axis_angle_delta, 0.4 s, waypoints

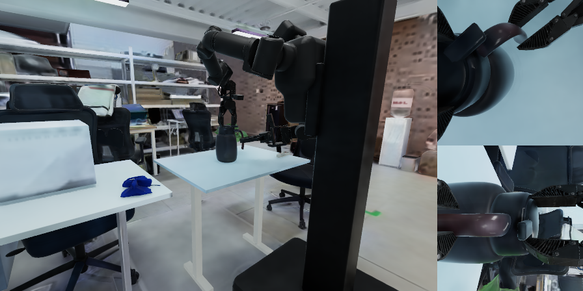R 358 -1 125, 84 49 -21, 51 -86 0, 25. L 438 52 198, 0 1 -100, 8 100 1, 73. Camera -569 879 354, 78 -59 -20, -60 -80 0

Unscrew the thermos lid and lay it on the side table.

right position: 0.0 0.0 0.0; rotation: -0.37 -0.47 0.80 0.2; gripper: 0.9
left position: -0.1 0.0 0.0; rotation: -0.02 0.01 1.00 17.4; gripper: 5.6
